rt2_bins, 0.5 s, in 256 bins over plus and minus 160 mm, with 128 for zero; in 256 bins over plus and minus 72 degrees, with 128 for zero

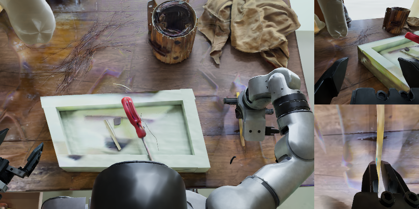R 267 -237 21, 0 1 -100, -2 100 1, 8. L 166 272 136, 89 -37 -27, -38 -93 4, 81. Camera -3 -7 857, 33 -2 -94, 1 -100 2

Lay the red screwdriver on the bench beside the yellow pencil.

0 128 128 127 128 128 128 187 128 128 128 128 128 128 0
